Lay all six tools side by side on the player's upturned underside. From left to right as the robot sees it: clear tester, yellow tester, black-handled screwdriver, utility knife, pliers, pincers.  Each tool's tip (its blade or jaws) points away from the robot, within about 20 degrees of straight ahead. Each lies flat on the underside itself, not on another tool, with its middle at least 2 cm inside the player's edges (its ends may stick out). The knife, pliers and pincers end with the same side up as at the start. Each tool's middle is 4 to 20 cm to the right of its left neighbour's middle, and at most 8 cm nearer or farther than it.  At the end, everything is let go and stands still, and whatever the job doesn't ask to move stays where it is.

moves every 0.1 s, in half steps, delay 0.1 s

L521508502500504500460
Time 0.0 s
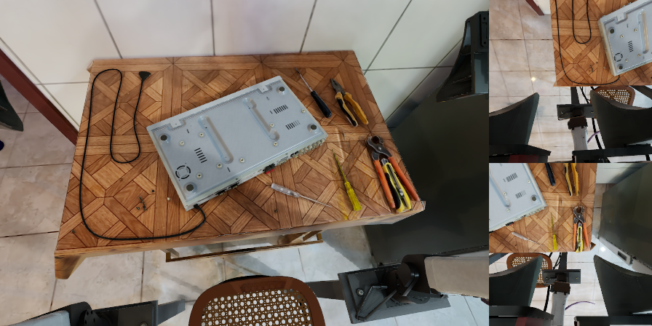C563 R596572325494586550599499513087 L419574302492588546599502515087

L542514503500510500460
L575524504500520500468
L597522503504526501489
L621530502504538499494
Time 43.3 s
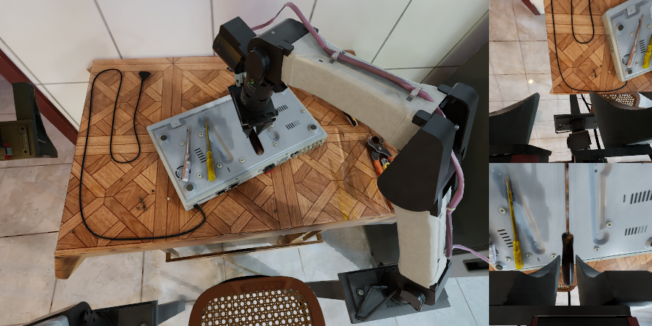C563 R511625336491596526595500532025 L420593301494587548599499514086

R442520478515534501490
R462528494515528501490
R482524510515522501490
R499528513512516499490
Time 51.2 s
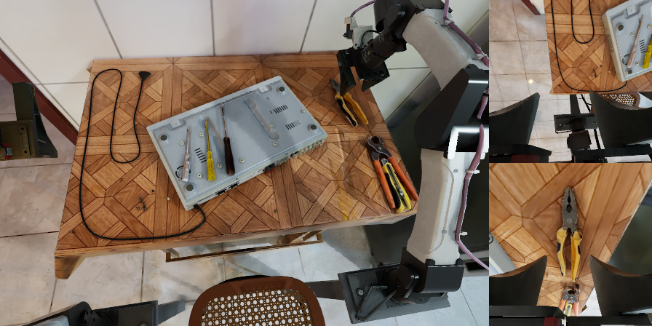C563 R589634385490595530595500531071 L420593301494588548599499514086

R501490504
R503496503
R502498502
hold
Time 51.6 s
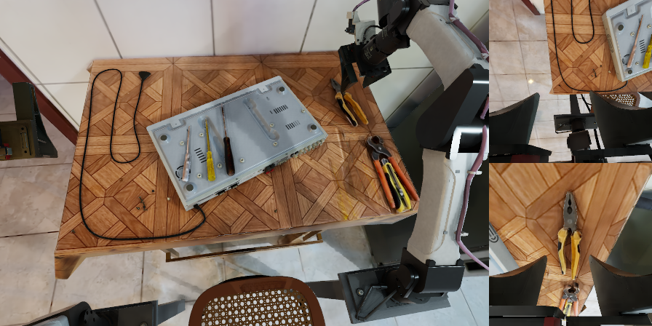C563 R589631385489594532595500532071 L420593301494588548599499514086

R503504497
R502504498
R502504500
hold
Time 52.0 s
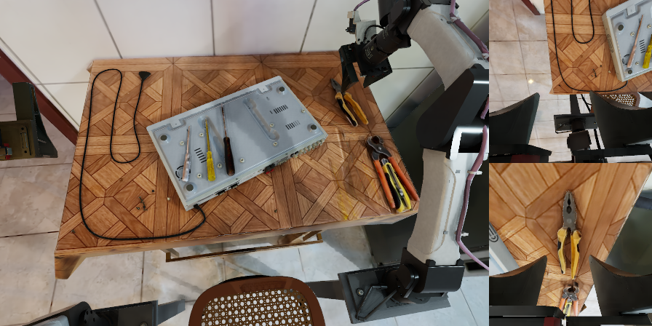C563 R589631385489594532595500531071 L420593301494588548599499514086

R500504500
R500506500
R500506498
R500506500
R500506500
R500506500
R500506500
R500508500
R506528499500506500500
R510548500498510500500
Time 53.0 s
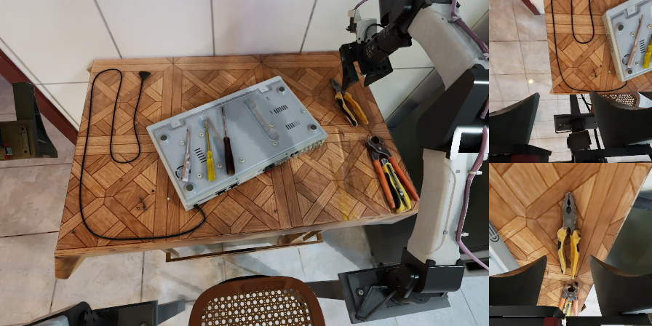C563 R590631386489594533595500531071 L420593301494588548599499514086

R508564492496508499500
R508558492496508499500
R506548489496506499500
R504538491
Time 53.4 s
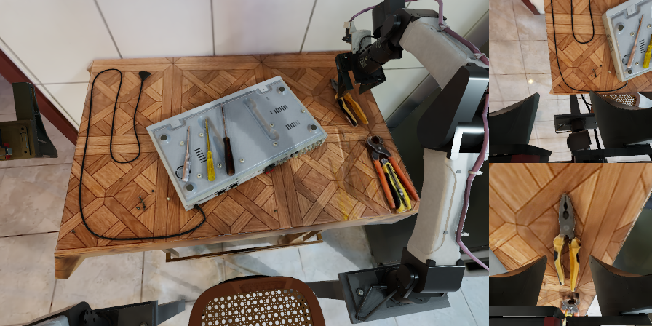C563 R590640386490594533596500530071 L420593301494588548599499514086

R504532491
R505526493
R505520493
R504516491
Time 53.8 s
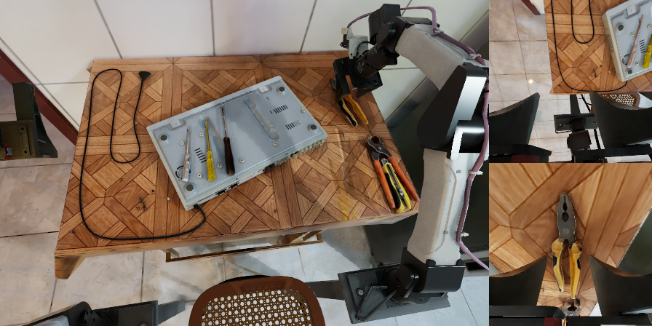C563 R590643386490594533596500529071 L420593301494588548599499514086

R506514490
R504512491
R505510493
R505510493
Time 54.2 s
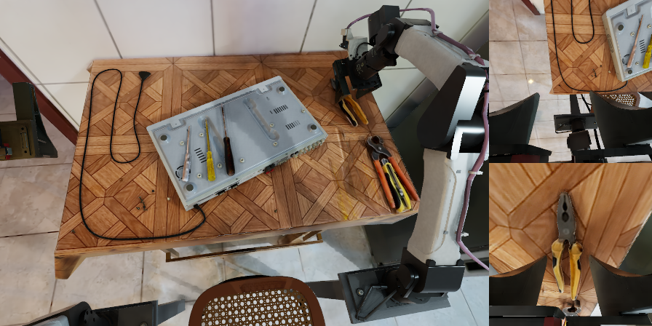C563 R590644386490594532596501529071 L420593301494588548599499514086

R505506493
R503500497
R502494500
R500492502
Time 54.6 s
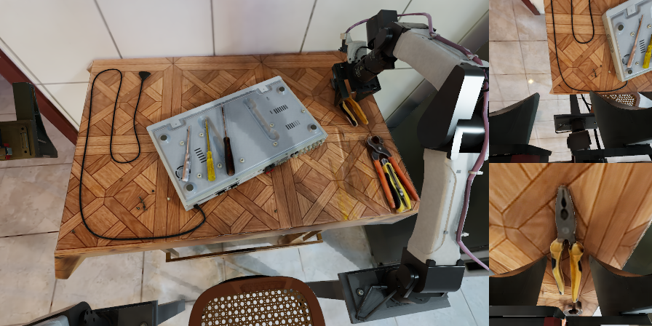C563 R590646385490595531596501528071 L420593301494588548599499514086

R500492502
R500492502
R500492502
R500492502
R500492502
R500492502
R500494502
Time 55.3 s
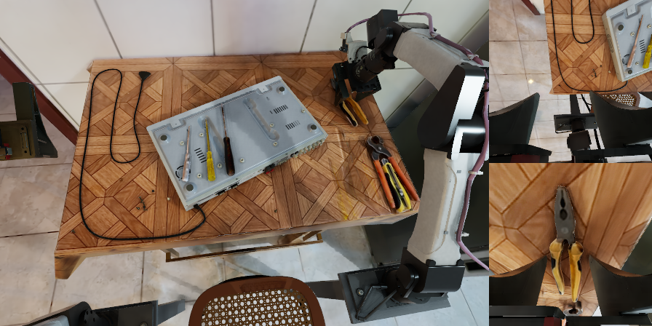C563 R590646385491595531596501527071 L420593301494588548599499514086

hold
hold
hold
R500500500502500500460
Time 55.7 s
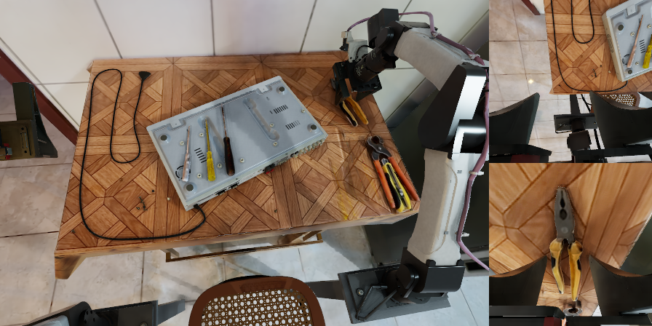C563 R591645385491594532596500527071 L420593301494588548599499514086

R498500500502500500460
R500500498500498500460
R500500498500498500460
R500500500500498500460
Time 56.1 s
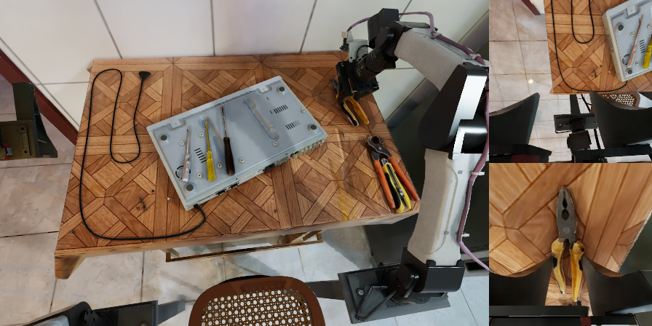C563 R591645385491594532596500527051 L420593301494588548599499514086

R500500500500500500460
R500478498
R500456498
R493416497
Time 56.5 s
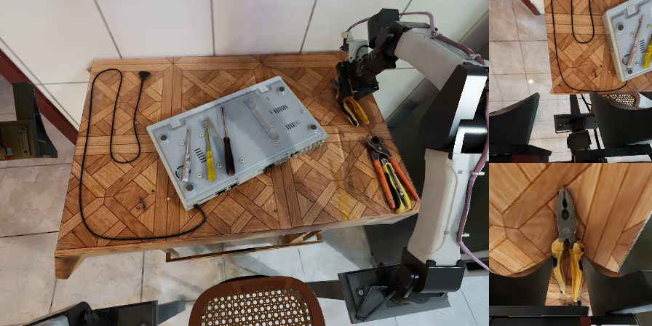C563 R591645384491595530596501527051 L420593301494588548599499514086

R486378509508500500490
R442372505515502501490
R398388486515506501490
R355426456508508500490
